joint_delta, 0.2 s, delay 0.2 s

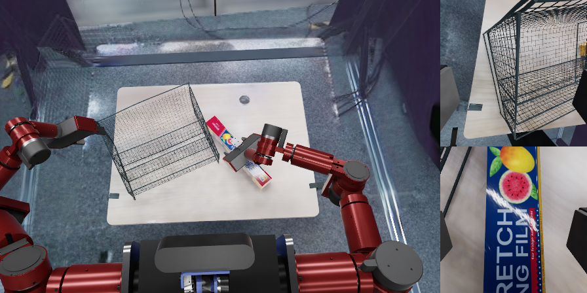R joints 162 -87 4 71 -132 64 35, 469 -101 77, 48 24 -84, 60 -79 11, 78. L joints -135 -46 131 -114 -64 88 -66, 469 388 251, 28 -33 -90, 19 -90 39, 77. Camera 6 -28 1291, 36 -1 -93, -4 -100 -1

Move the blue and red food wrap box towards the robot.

R449482552465448512462499 L500500500500500500500501
